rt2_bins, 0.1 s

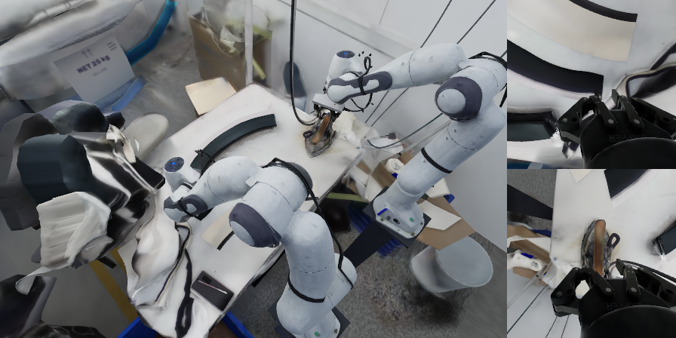R 482 -365 189, 1 1 -100, 94 33 1, 59. L 568 379 71, -1 0 -100, -32 95 0, 35. Camera 17 525 1139, 42 -38 -83, -67 -74 0

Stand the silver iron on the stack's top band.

0 128 126 128 128 128 127 86 128 128 128 128 128 128 154
